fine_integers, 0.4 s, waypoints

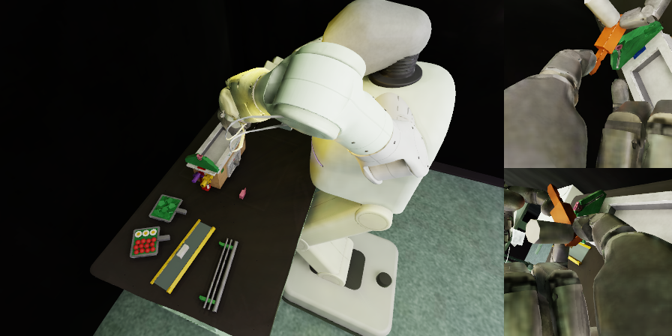R 425 -35 289, 73 67 -9, 68 -74 1, 13, tips -29 -86 195, -26 -103 195, -15 -76 100, 4 -80 92, 22 -87 79. L 442 20 315, 2 -92 -39, 36 37 -86, 29, tips -34 85 195, -32 121 194, -12 79 98, 5 80 91, 24 86 80. Camera 148 690 863, 22 -61 -76, -94 -34 0
42522,-3460,28892,-18760,-7400,-17256,1343,-2852,-8608,19508,-2557,-10349,19539,-1545,-7575,9965,375,-8020,9224,2212,-8711,7924,44176,2010,31531,4250,24163,-15889,2933,-3412,8528,19476,-3239,12136,19378,-1220,7917,9768,534,8019,9127,2447,8572,8046

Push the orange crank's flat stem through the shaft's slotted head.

42506,-3442,28896,-18769,-7392,-17263,249,-2853,-8606,19509,-2558,-10351,19540,-1544,-7573,9967,374,-8021,9224,2201,-8725,7913,45786,10188,30365,-11,22445,-18683,3124,-3412,8530,19475,-3237,12134,19377,-1225,7925,9758,527,8030,9114,2447,8573,8045
